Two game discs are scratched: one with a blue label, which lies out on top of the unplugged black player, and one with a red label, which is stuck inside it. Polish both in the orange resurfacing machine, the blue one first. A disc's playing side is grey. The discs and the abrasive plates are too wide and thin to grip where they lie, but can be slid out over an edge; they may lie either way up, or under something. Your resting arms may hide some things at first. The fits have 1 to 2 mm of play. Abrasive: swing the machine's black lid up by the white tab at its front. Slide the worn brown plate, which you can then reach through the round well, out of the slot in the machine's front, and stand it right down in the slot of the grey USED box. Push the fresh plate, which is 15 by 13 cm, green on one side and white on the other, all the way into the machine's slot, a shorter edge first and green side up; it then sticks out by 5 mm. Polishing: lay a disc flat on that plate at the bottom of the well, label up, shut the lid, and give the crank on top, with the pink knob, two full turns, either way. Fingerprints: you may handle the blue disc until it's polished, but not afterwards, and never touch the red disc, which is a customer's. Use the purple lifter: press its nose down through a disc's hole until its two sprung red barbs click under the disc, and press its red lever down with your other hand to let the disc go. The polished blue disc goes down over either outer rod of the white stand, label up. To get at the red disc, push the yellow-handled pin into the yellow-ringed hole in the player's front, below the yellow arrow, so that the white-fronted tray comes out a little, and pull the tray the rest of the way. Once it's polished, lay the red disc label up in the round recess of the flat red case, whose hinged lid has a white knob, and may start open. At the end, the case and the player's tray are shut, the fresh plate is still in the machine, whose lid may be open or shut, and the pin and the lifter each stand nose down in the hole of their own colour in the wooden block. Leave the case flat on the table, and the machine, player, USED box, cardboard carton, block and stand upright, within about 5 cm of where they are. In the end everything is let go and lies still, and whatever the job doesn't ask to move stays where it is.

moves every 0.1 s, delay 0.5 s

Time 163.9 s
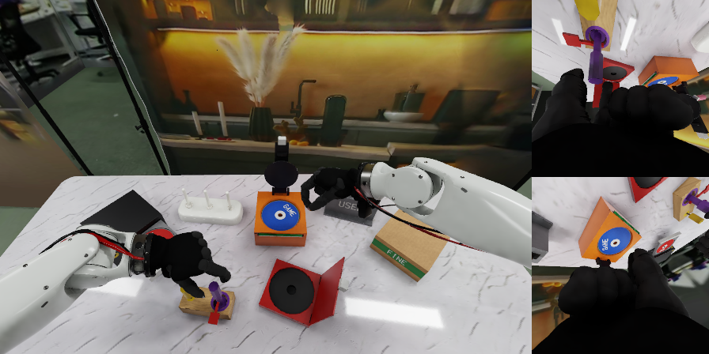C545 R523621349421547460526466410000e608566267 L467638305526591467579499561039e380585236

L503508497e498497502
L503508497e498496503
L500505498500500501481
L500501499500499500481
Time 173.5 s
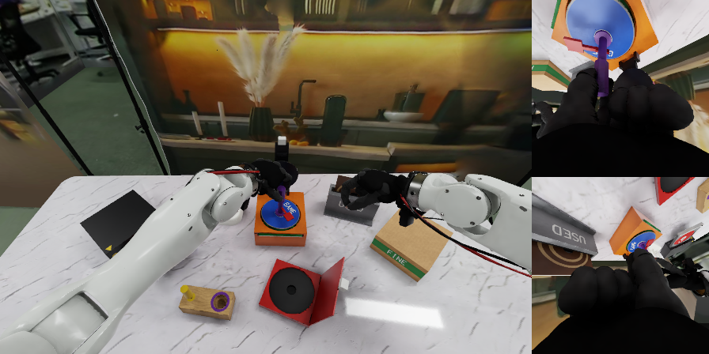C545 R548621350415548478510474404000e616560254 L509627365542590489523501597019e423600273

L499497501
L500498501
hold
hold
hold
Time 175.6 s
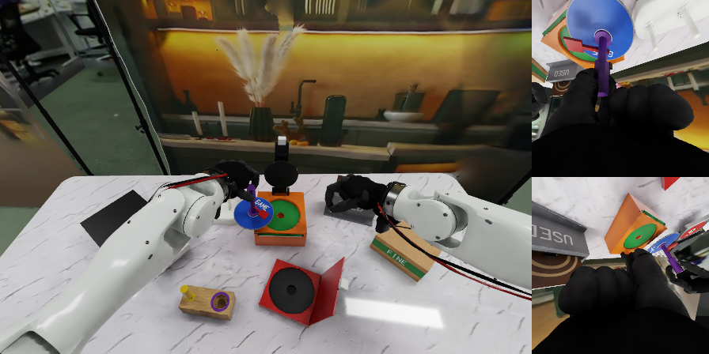C545 R537627354412545489503481402000e613566258 L487621360545589503494500600019e410603261

R462505507504505504500 L480482522501493500490
R474504502502502503500 L487489514500496500490
R476500503502503503500 L489489513500496500490
R471497508504506503500 L487486517500495500490
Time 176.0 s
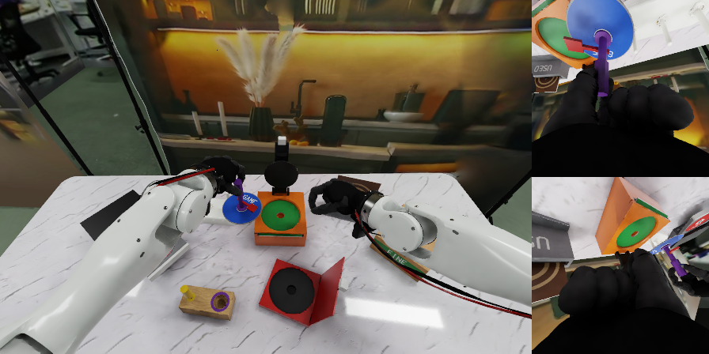C545 R527631357409542497497486401000e608572262 L479620364544590507483501599019e409602261

R461495507504505504500 L484481522501494500490
R475497503502502503500 L490488514501496500490
R479492503502502503500 L494496508
R476486508503505503500 L495502507499498500490
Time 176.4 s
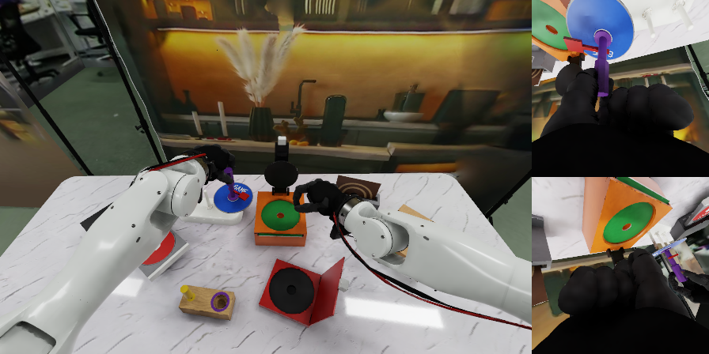C545 R516632360408538505491490401000e603578266 L472614370543590510476500597019e409600265

R468482507504505504500 L494501509
R477488503503502502500 L496500506500498500490
R483490502502502502500 L498504503
R486489504502503502500 L500507501
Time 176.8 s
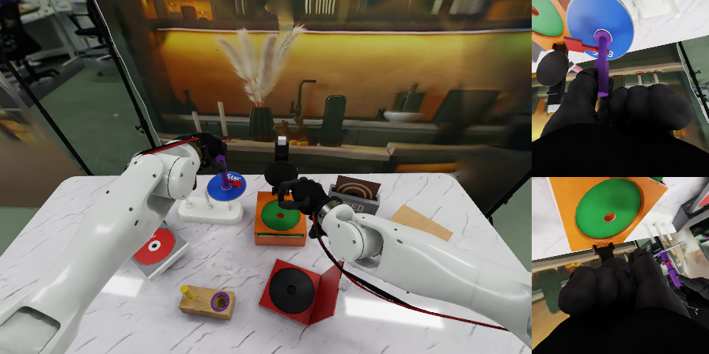C545 R505630362407534512485494401000e597583269 L468609376542590513471500596019e410599268

R484487503 L500509500
R487490503501501501500 L501508500
R490491503e492506501 L501507500
R491492502501501501500e493506500 L501506499
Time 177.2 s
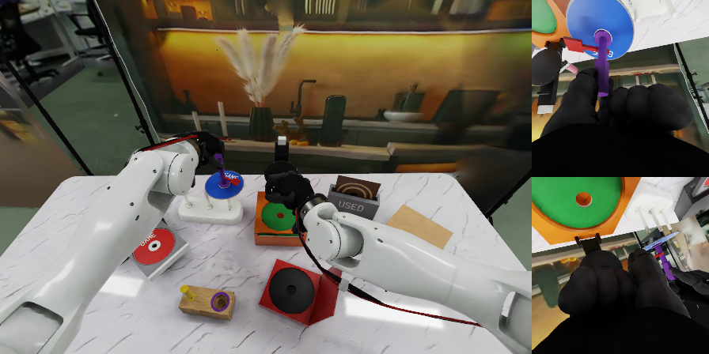C545 R496625364407530519479498402000e593586272 L466609379542589514468500595019e411598269

R493495501 L500505499
R493496501501501501500 L500505500
R493495502 L500505500
R493495501501501501500 L501505500
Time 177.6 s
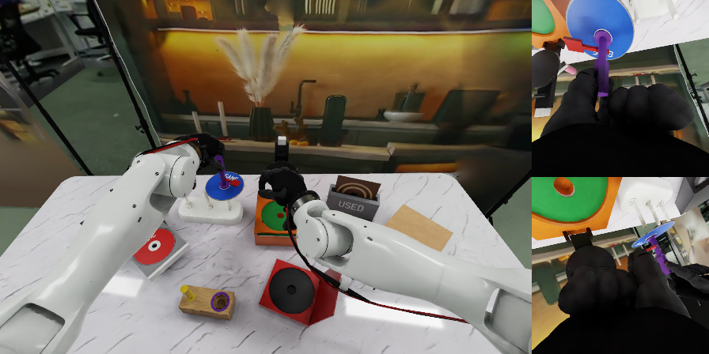C545 R491620366406528521478500402000e590588273 L466612379542589514468500595019e411599268

R496497501 L501504500
R498498501 L501503499
L501502499
hold
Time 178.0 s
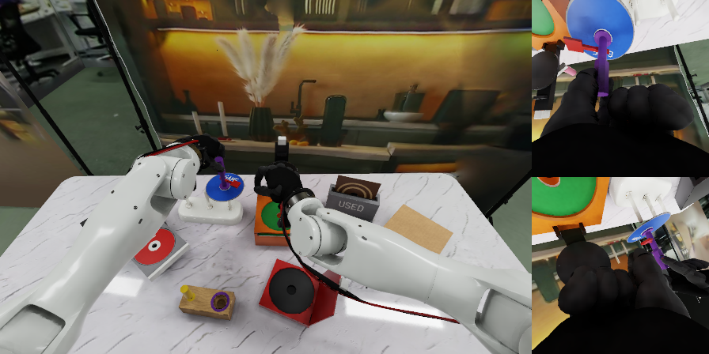C545 R488618366406527523476500403000e588589274 L466613379542589514468500595018e411599268

hold
hold
hold
hold
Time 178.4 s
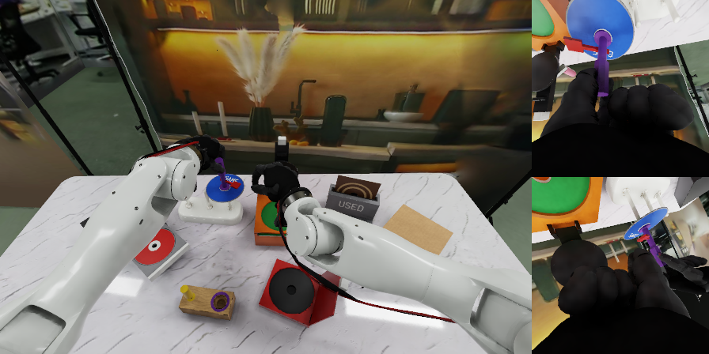C545 R487617366406526524476501403000e587590274 L466614379542589514468500595018e411599268

hold
L502501501500502500490
L504502503499504501490
L502505502
L500505501
L500507500
L500505500
L500502500
hold
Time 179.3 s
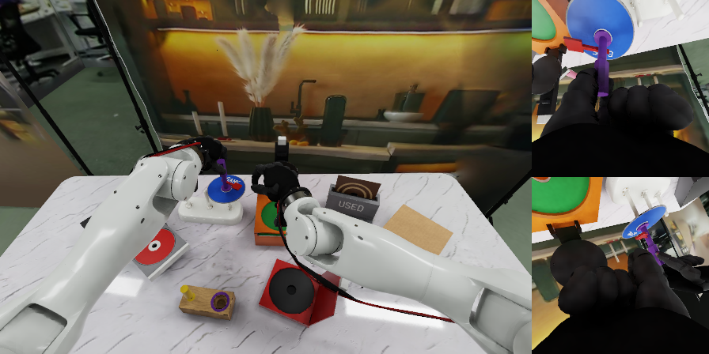C545 R487617366406526524476501403000e586590274 L467615379542590512471500596018e411599268

hold
R490505506
R480509512
R476509513
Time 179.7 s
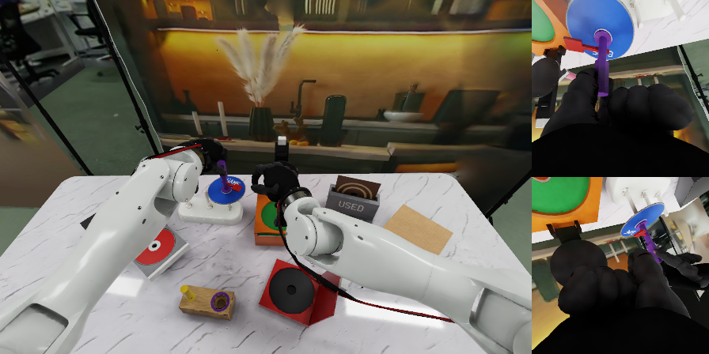C545 R487617366406526524476501403000e585590275 L467616379542590512471500596018e412599268

R478508513
R481508511
R483508510
R490508506
R495507503
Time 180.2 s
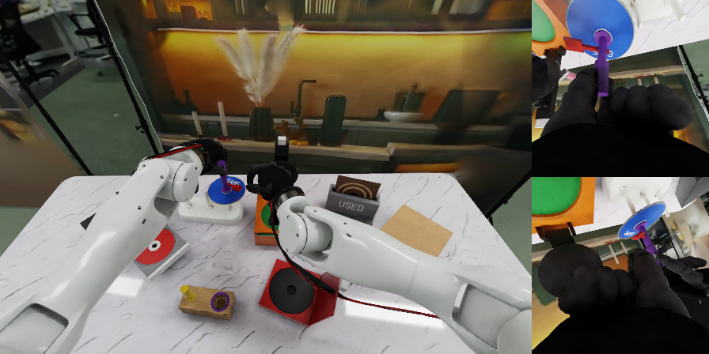C545 R481620370406526524475500403000e580592277 L467617379542590512471501596018e412599268

R499508501
R500509499
R501510498
R501510498
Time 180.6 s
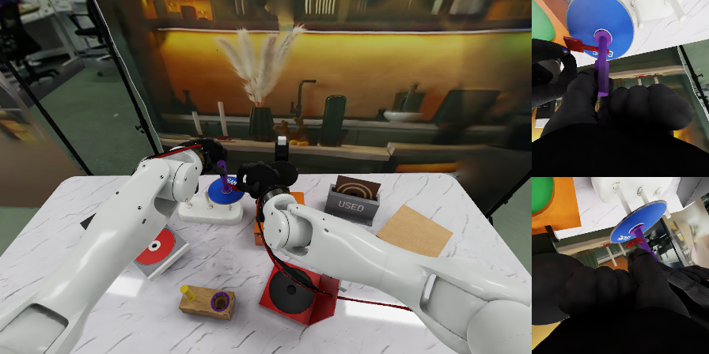C545 R474624374406526524475500403000e573593280 L467617379542590512471501596018e412599268

R501508498
R500505498
R501505498
R501505498
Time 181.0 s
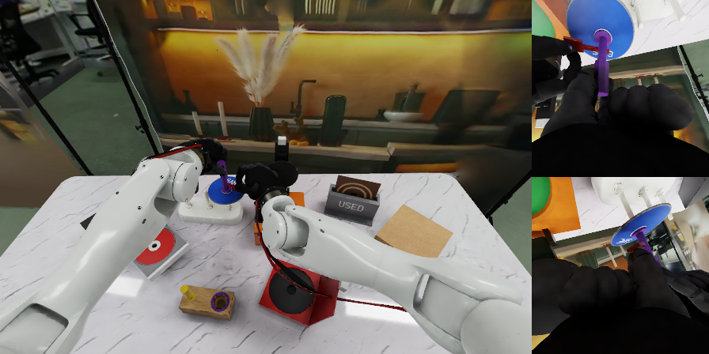C545 R475626374406526524475501403000e571594280 L467617379542590512471501596018e412599268

R500505498
R500505498
R500496498
R500487499
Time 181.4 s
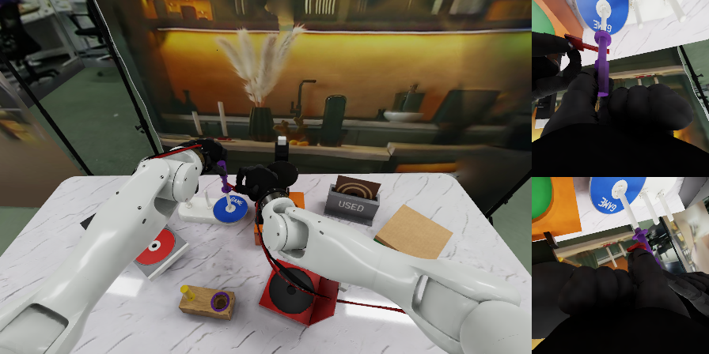C545 R475627374406525524475501403000e571594280 L467617379542590512471501596018e412599268

R508484495
R514483493
R514487494
R511491494
R510492495
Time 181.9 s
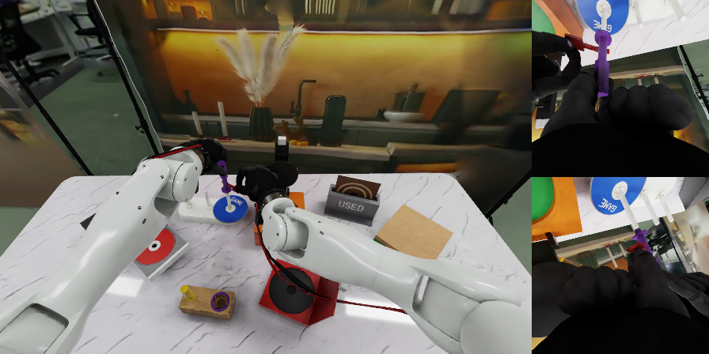C545 R475626373407527524475500403000e573594280 L467617379542590512471501596018e412599268

R509493496
R507493496
R506494497
R506494498
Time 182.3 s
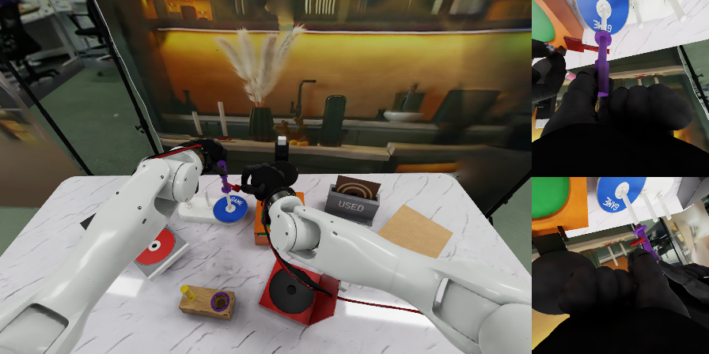C545 R480622371407526524476500403000e578592278 L467617379542590512471501596018e412599268

R506494498
R506494498
R503494499
R501495500
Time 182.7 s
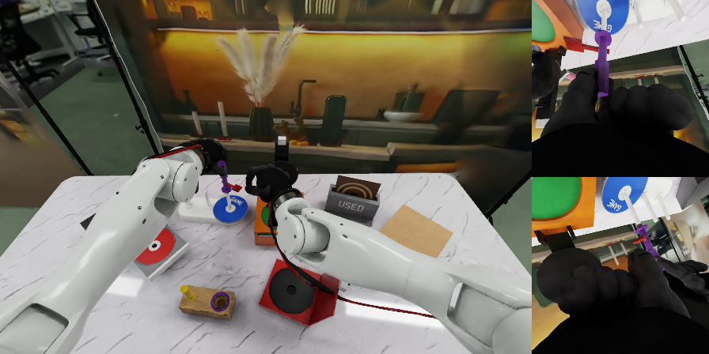C545 R483622369407527524476500403000e582592276 L467617379542590512471501596018e412599268

R500495501
R500495501
R500495501
R500495502
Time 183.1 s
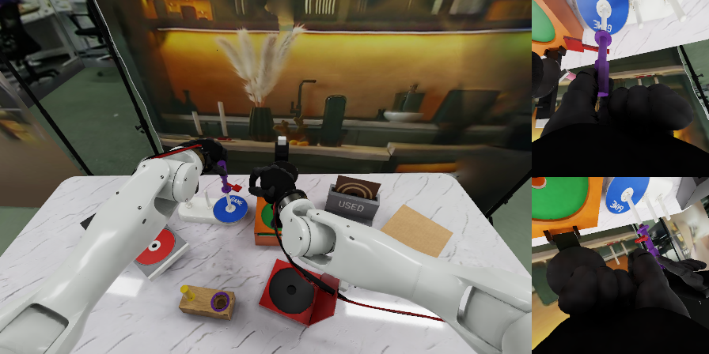C545 R485621368407527524476500403000e584591275 L467617379542590512471501596018e412599268

R500496502
R500497501
R500498500
hold
hold
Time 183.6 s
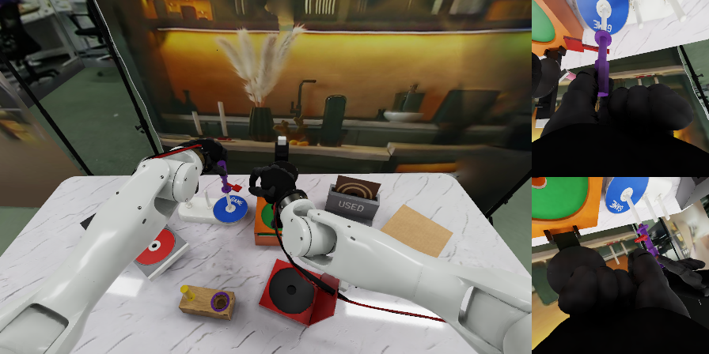C545 R485621367406526524476500403000e584591275 L467617379542590512471501596018e412599268

hold
R512492497498498499500 L498494498
R524484493496496497500 L495489496500499500490
R531478493497495496500 L493486496
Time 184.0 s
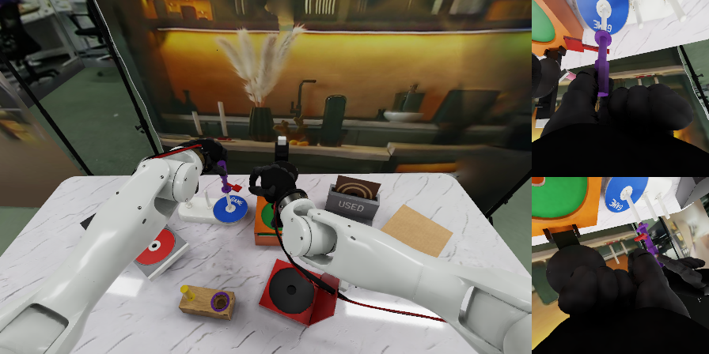C545 R485620367406526524476501403000e586589275 L467617379542590512471501596018e411599268

R519484495499496498500 L495491498
R520488495498497498500 L486498491500498500490
R526489490496495497500 L476505482500496500490
R534484492497494496500 L470508478500495500490
R520490496498497497500 L482506486
R521494496498497497500 L482505487499498500490
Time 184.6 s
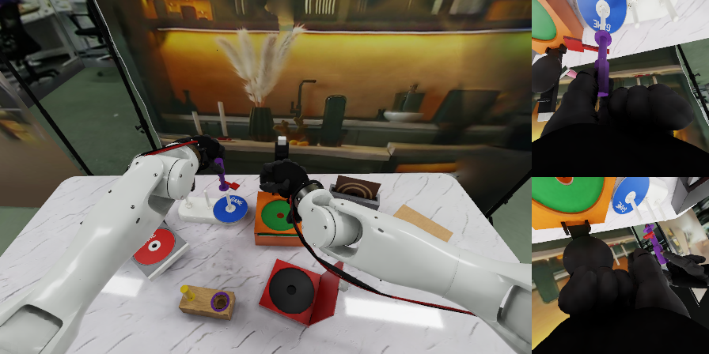C545 R495614365406530517481497402000e595583272 L465612378542590513471500596018e409599266

R526498489496494497500 L476506482500497500490
R537497492496495496500 L469508478500496500490
R523497495498497497500 L481507485
R522501495498497497500 L480506486499497501490
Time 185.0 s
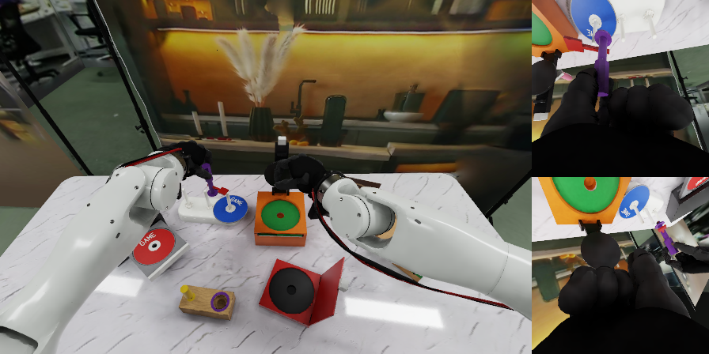C545 R505610362407535510487493401000e603575268 L456614372541590515465500594018e403600259

R526506490496494497500 L475506482500496500490
R535509492495495495500 L470508478500496500490
R524506497497498497500 L481507485
R521510497498498498500 L480506485499497501490
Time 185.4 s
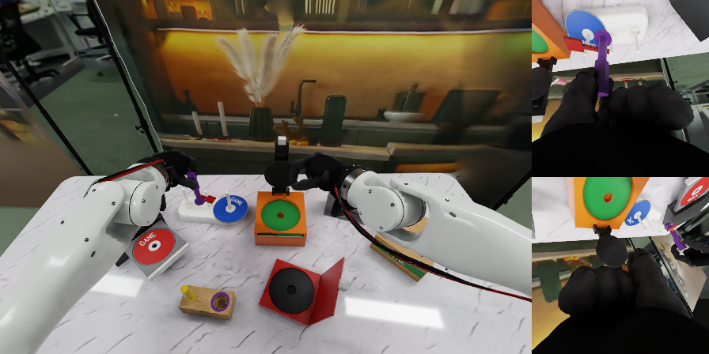C545 R516609359408539502493488401000e609569263 L447616365541590516462500592018e397599251

R524517492497495497500 L475506481500496500490
R532523492495496495500 L470508478500496500490
R521516495496498497500 L481507485
R519518495497498498500 L480506486499497501490
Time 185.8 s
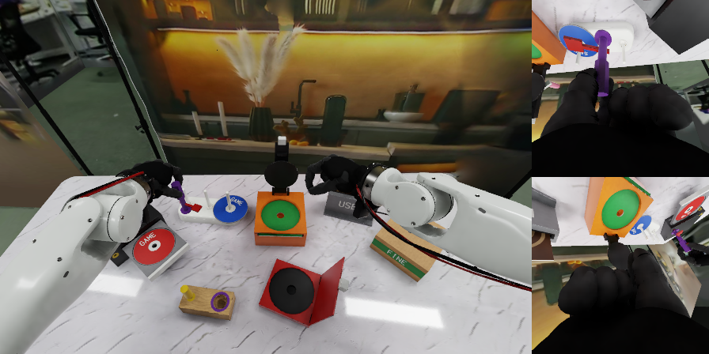C545 R526611355410543493500483401000e613564259 L438618358540590519458500591018e392598242

R522524492496496497500 L476506482499496500490
R527528492495496496500 L473508480499496500490
R519519494497498497500 L481507486
R510511497 L485509489500498501490
